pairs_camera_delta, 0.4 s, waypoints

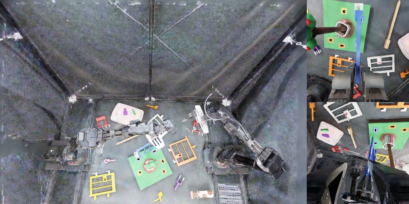R 180 127 996, -62 36 69, 25 93 -26, 35. L -4 218 986, 3 47 88, -54 -73 41, 7. Camera 1249, 3 -44 -90

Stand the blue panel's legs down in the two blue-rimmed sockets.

R: position x=-1 y=+1 z=+1 rotation rx=+0.5 ry=-0.1 rz=-0.8 grip=+1 | L: position x=+1 y=+20 z=+18 rotation rx=+1.6 ry=+0.6 rz=+4.1 grip=-7
